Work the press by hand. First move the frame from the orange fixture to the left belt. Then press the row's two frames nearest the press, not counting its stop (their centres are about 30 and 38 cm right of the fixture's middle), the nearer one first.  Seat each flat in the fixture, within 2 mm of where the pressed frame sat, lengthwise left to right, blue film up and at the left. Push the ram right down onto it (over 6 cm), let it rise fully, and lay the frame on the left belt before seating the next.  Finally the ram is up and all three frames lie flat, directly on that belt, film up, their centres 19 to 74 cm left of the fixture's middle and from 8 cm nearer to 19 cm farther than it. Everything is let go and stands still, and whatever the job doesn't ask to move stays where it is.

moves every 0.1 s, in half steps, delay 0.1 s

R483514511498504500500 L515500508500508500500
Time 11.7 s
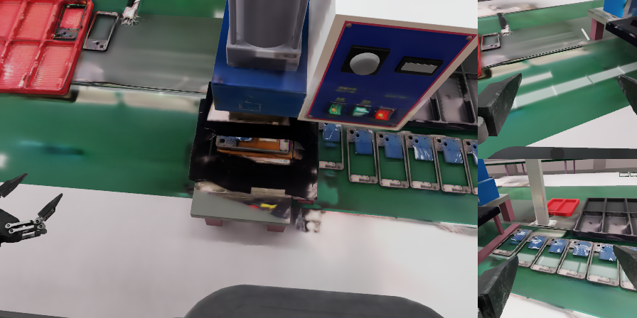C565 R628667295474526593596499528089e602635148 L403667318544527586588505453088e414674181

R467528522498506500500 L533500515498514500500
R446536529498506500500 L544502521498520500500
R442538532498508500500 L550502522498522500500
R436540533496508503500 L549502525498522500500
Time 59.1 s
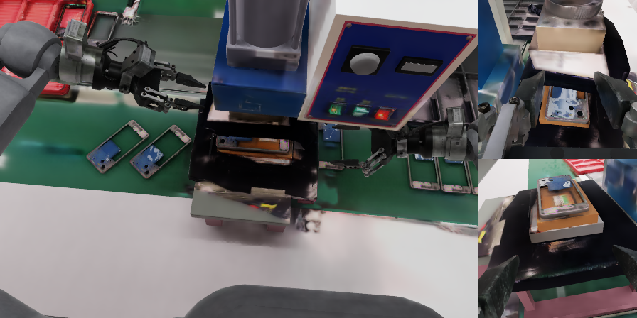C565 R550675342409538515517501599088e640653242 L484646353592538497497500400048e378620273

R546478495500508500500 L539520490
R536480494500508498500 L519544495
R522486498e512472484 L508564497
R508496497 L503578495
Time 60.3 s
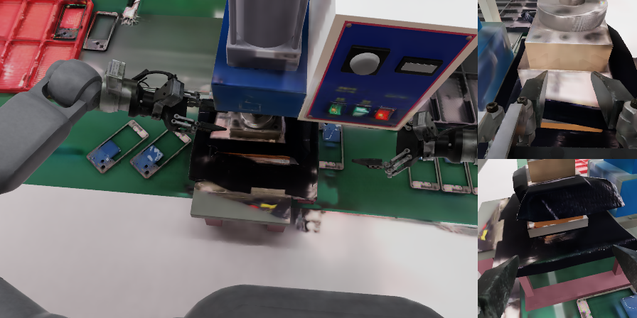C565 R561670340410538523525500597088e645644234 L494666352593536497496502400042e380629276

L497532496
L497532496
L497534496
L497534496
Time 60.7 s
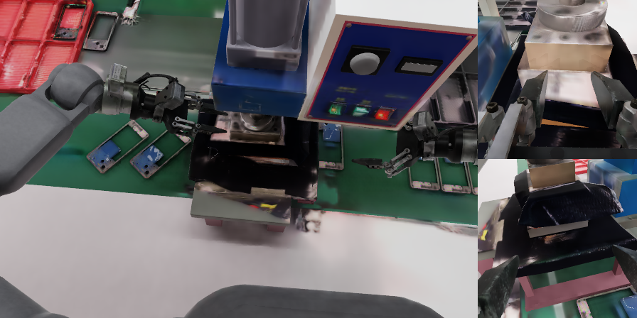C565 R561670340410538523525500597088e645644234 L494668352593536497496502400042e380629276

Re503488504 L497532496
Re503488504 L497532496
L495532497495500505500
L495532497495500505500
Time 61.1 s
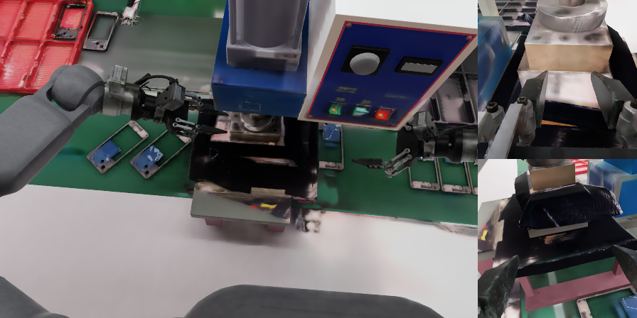C565 R561670340410538523525500597088e645643234 L494669352593535497496503400042e380630276

L495532497495500505500
L495532497495500505500
L495532497495500505500
L495532497497500505500
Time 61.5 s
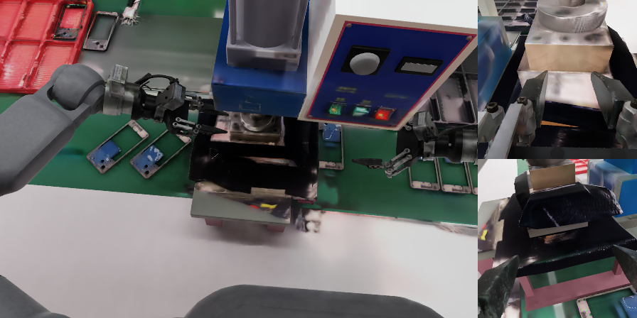C565 R561670340410538523524500597088e645643234 L494669352593535496495503400042e380630277

L495532497497498505500
L493532495495498505500
L493532495495500507500
L493532495495500507500
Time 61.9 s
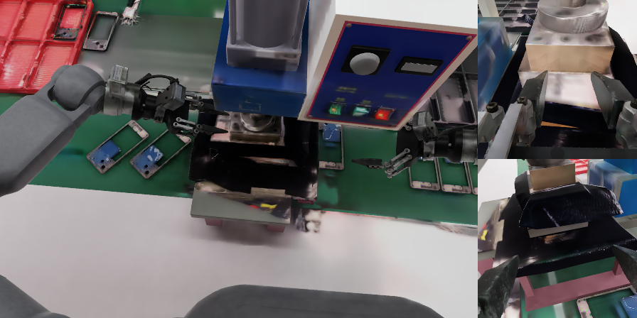C565 R561670340410538523524500597088e645643234 L495669352594535497496503400042e380630277

L493532495495500507500
L493532495497500505500
L493532495497500505500
L493532495495500507500
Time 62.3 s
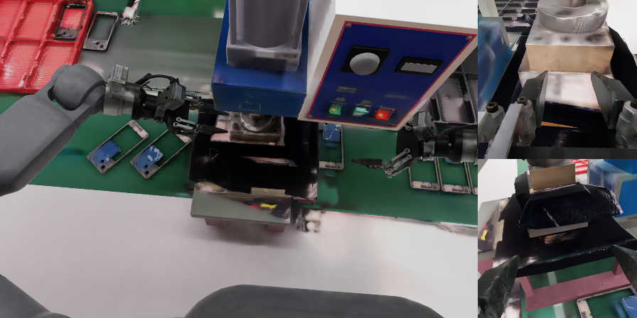C565 R561670340410538523525500597088e645643234 L495669352594535497495503400042e380630277

L493532495495500507500
L493532495495500507500
L493532495497500505500
L493512495497500505500
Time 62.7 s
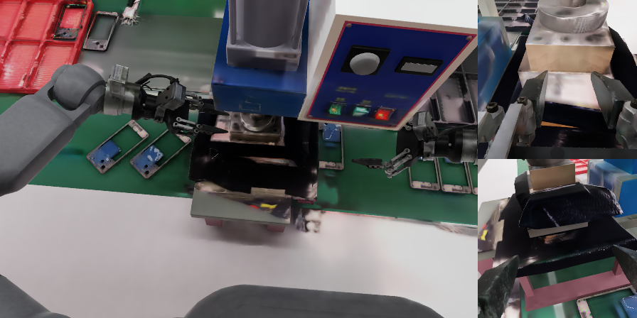C565 R561670340410538523525500597088e645643234 L495669352594535497495503400042e381630277

L493492495495500507500
L493458495497500505500
L498426498
L500410500
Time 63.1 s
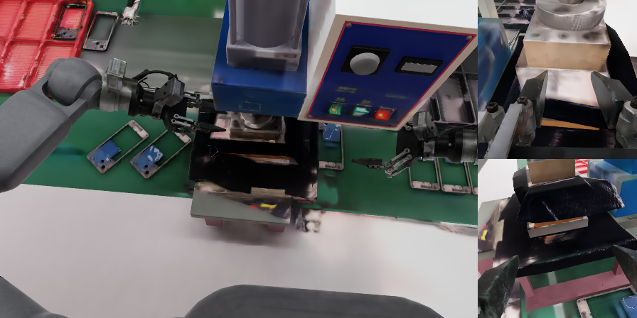C565 R561670340410538523525500597088e645643234 L494664351593538496496500400042e380628276

L502408500
L484418503502500500516e497496496
L468428503500500500516e497500494
L461452510500498500525
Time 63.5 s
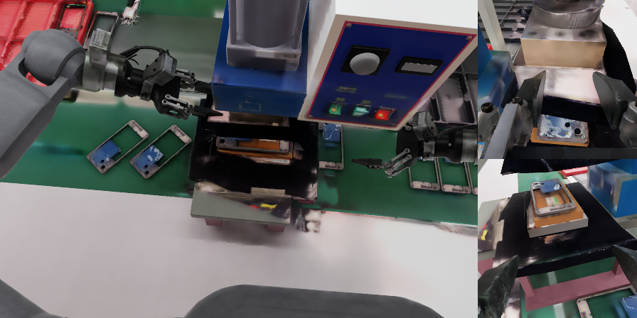C565 R561670340410538523525500597088e645643234 L492647351593538495495500400050e379625276

L465470512502498500517
L481486507502498500510
L493494505
hold
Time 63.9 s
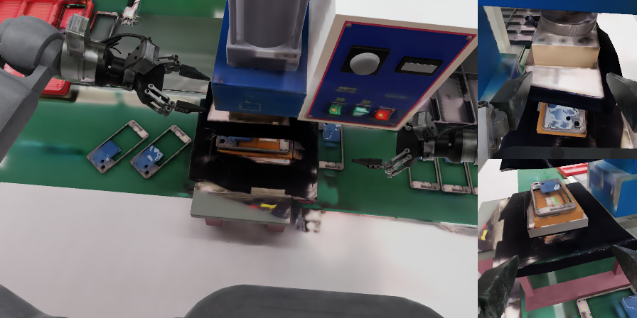C565 R561670340410538523525500597088e645643234 L487642352593538496496501400070e378624274

hold
hold
L478504503500500500513
L456510505500500500513
L459540509498500500515
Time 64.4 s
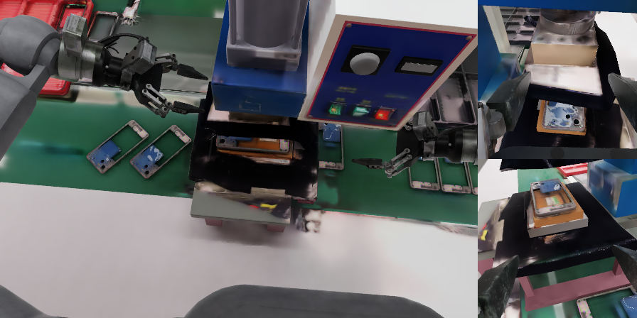C565 R561670340410538523525500597088e645643234 L484642352593537496495501400076e378625274

L475566506498500500509
L484574503498502500505
L490572502
L496574501
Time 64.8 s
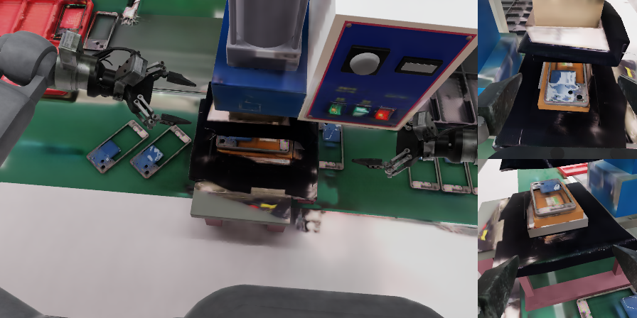C565 R561670340410538523525500597088e645643234 L479653353593537495494502400088e378627272

L502580498498502500500
L502552498
L510550498498502500500
L518558499500504500500
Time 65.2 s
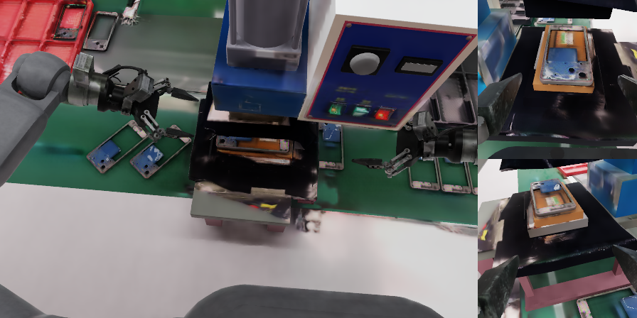C565 R561670340410538523525500597088e645643234 L479665353593537494493501400088e379630273

L521566495
L534554495498504500500e515532518
L548548494498504500500e520534523
L538526496
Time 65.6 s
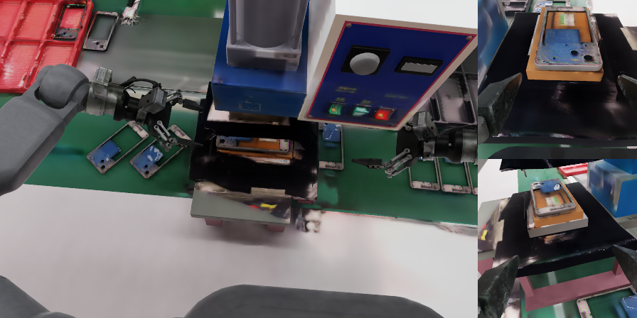C565 R561670340410538523525500597088e645643234 L485677352592538492491501400088e381634276

L529512493
L532506497
L539506490
L535504490
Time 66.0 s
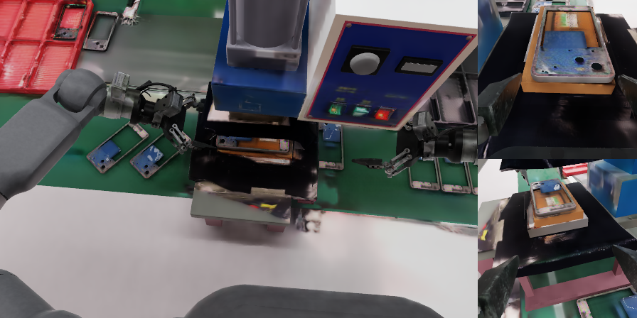C565 R561670340410538523525500597088e645643234 L492679352592538491490501400088e383636279

L519504493500502500475
L509504494500502500475
L502504500500500500481
L501504504500500500486
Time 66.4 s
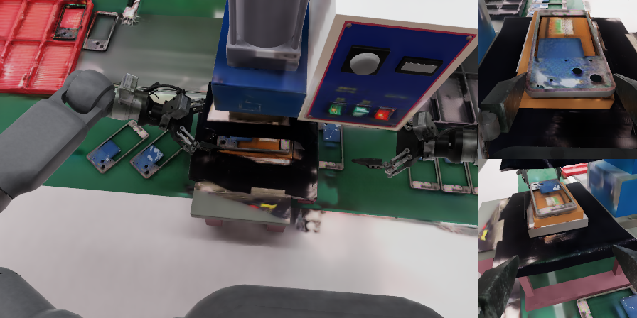C565 R561670340410538523525500597088e645643234 L495679350592537490489501401078e384637280

L499488504500500500486
L495472505500498498486
L483462507
L472466504
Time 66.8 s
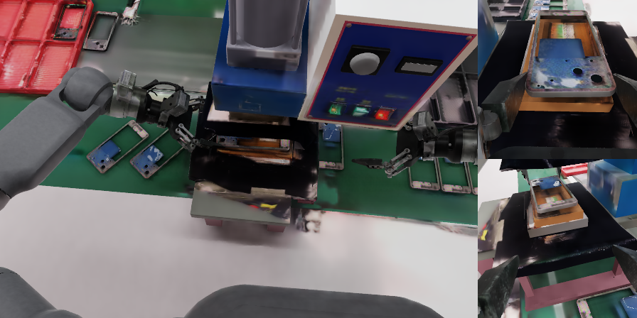C565 R561670340410538523525500597088e645643234 L494676351592537490489501401077e383636279

L482482503
L492492503
hold
hold
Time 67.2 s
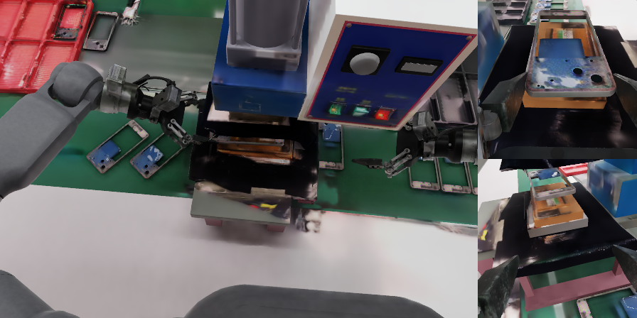C565 R561670340410538523525500597088e645643234 L491673351593537490489501401077e382635278

L478498500500494498490
L455498499500488498490
L435502498498484500490
L434500494500482500490
L433500497500480500490
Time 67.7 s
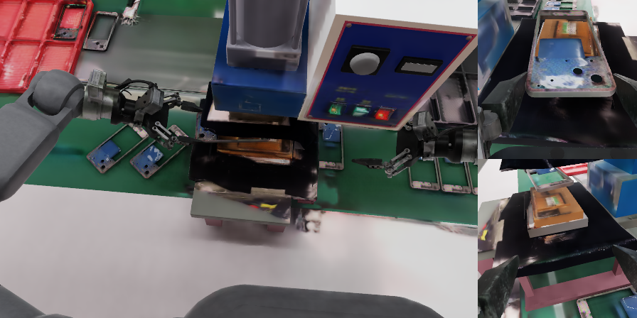C565 R561670340410538523525500597088e645643234 L481673352593536499499501400077e378632270

L432502495500482500490
L432502495500482498490
L428502495500480498490
L457502495500488500490
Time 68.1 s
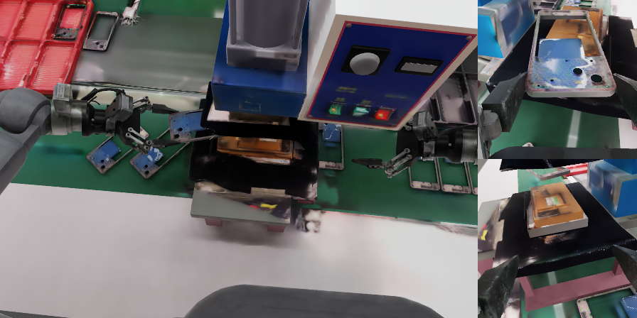C565 R561670340410538523525500597088e645643234 L466673352593535513513501401077e372628258

L459502495498490500490
L446500494500486500490
L423504498500478500490
L455504495498488500490
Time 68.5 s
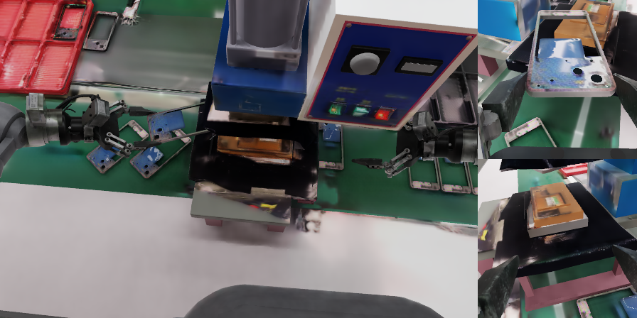C565 R561670340410538523525500597088e645643234 L455672351591535523524501403077e370624249

L459510495498490500490
L443510499500486500490
L423514500500480500490
L453510499500488500490
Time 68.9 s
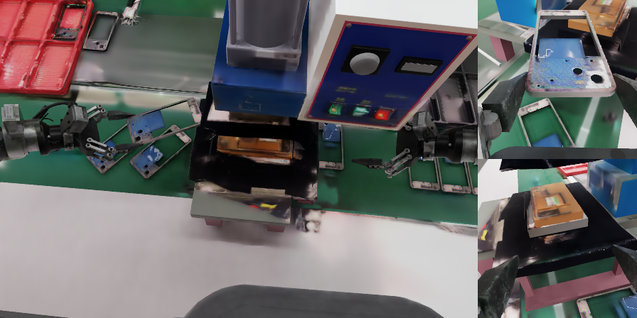C565 R561670340410538523525500597088e645643234 L444673351588535531533501406077e369620242

L455518499498490500490
L446522503498488500490
L426532504498484502490
L452520502500490500490
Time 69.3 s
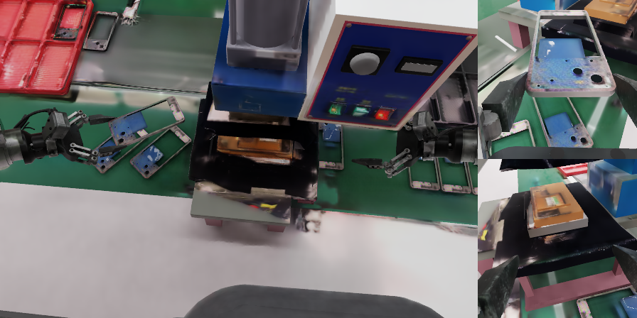C565 R561670340410538523525500597088e645643234 L433677351585536539541501409077e369618238

L456526501498492500490
L446534505500490500490
L434544507498488500490
L456532503498492500490
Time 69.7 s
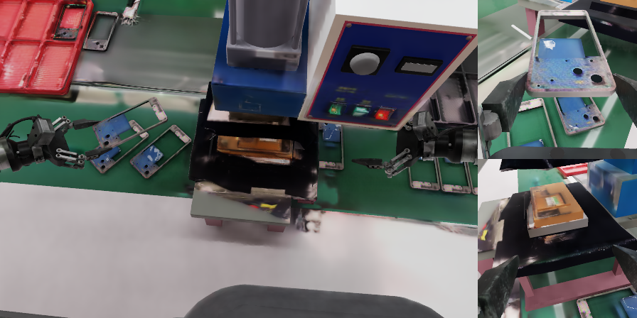C565 R561670340410538523525500597088e645643234 L423682352582535545547501412077e369617237

L458530503498494500490
L448536504500492500490
L434546507498488502490
L458532503498492502490
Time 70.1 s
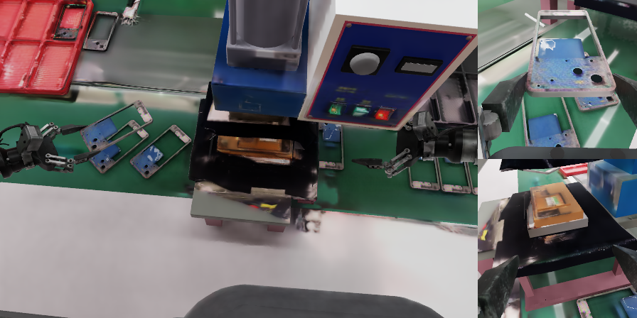C565 R561670340410538523525500597088e645643234 L413688353580536549552501415077e369618239

L460528502500494500490
L448534504500492498490
L434548505496488501490
L454532503498492502490
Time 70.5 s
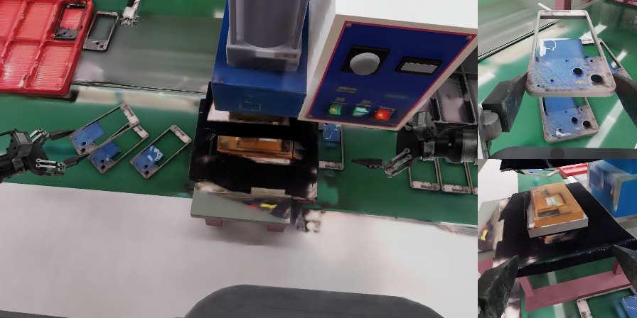C565 R561670340410538523525500597088e645643234 L403695354577536553557500418077e369620241

L458530503500494502490
L448536504500492500490
L434546503498488500490
L454532501498492502490e503526504
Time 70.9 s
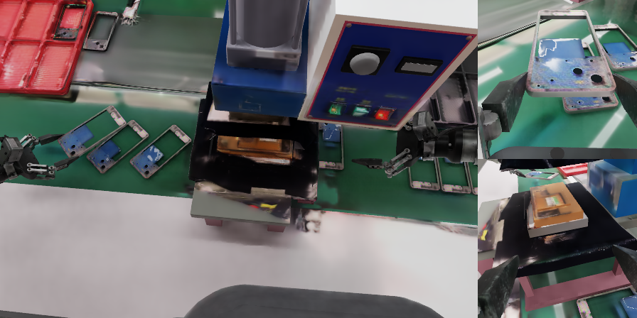C565 R561670340410538523525500597088e645643234 L394701355574536557561501421077e369623244

L456532501498494502490e503530504
L446532507500490500490
L432544505498488500490
L454528503498492502490
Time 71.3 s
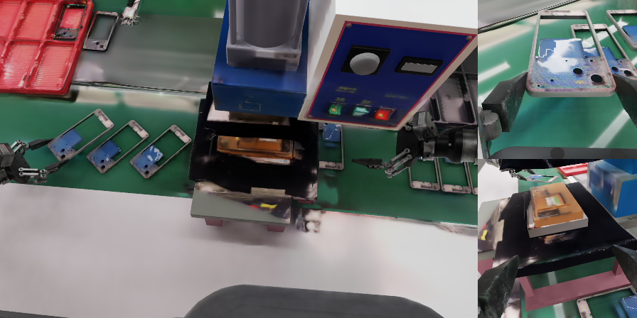C565 R561670340410538523525500597088e645643234 L384708356570537561566500425077e370629246

L464534504500494502490
L466548501500494500490
L476552500498496500505
L488542498
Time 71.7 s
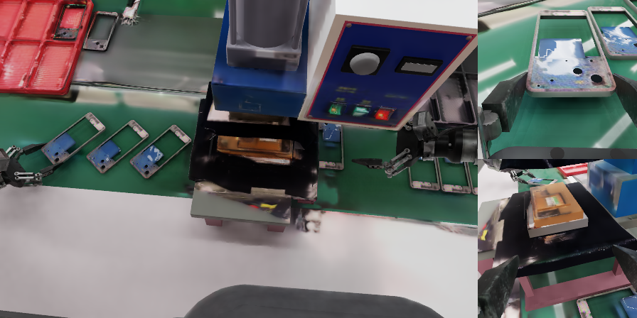C565 R561670340410538523525500597088e645643234 L377715356568537564569500427077e372635250

L492520501500498502514
L498510498500500500512e503516495
L498502498500500500510e501512494
hold
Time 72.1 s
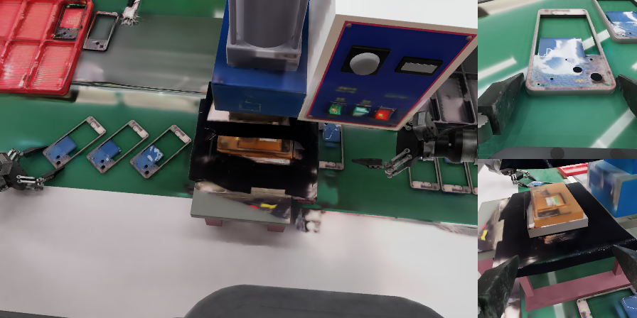C565 R561670340410538523525500597088e645643234 L376719356567537564569500427086e373639251

L500484498
L499468496
L490440489
L485424484500496500500
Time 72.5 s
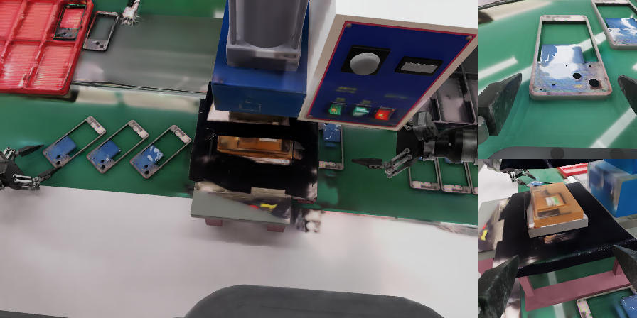C565 R561670340410538523525500597088e645643234 L375714355567538564569500428088e371635249

L478422479500494500500
L484432474500496500500
L493454479
L495470485500498500500
